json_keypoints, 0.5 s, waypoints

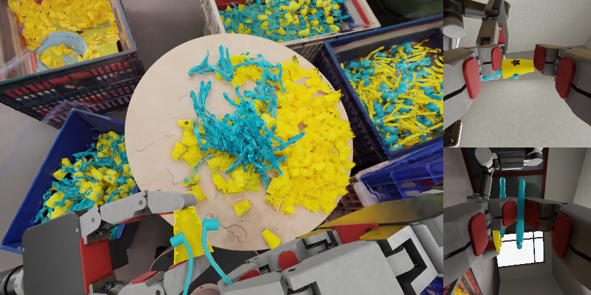R 312 -8 461, -23 97 12, 13 -9 99, 11. L 369 21 396, 21 -89 41, 97 23 0, 51. Camera 393 9 668, 27 -10 -96, -7 -99 9
{"right": {"points": [338.9, -123.8, 446.4, 309.6, -6.3, 445.5, 313.8, -9.2, 476.4]}, "left": {"points": [343.1, 127.6, 346.9, 403.4, 29.4, 396.0, 334.0, 12.7, 395.8]}}

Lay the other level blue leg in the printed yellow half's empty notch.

{"right": {"points": [340.0, -119.6, 423.6, 306.2, -3.5, 424.0, 309.3, -6.7, 454.2]}, "left": {"points": [343.4, 127.5, 347.0, 403.2, 29.2, 396.0, 334.4, 12.6, 395.8]}}
